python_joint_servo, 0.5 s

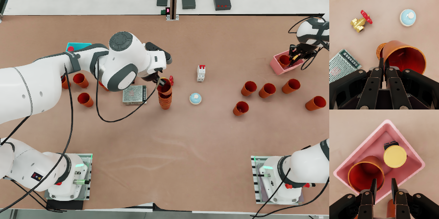R joints -2 23 -13 -113 7 136 0, 590 -673 107, 0 0 -100, -32 -95 0, 28. L joints -26 -3 -23 -130 -10 143 -5, 363 70 264, 12 -27 -96, -64 -76 14, 5. Camera -39 29 1061, 32 2 -95, 1 -100 -1
right.servo_j([-0.028, 0.409, -0.225, -1.981, 0.126, 2.367, -0.007])
right.gripper.move(0.028)
left.servo_j([-0.455, -0.051, -0.401, -2.272, -0.168, 2.496, -0.080])
left.gripper.move(0.005)

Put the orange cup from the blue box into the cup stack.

right.servo_j([-0.032, 0.404, -0.222, -1.984, 0.125, 2.366, -0.007])
left.servo_j([-0.459, -0.057, -0.399, -2.276, -0.169, 2.486, -0.079])
left.gripper.move(0.000)
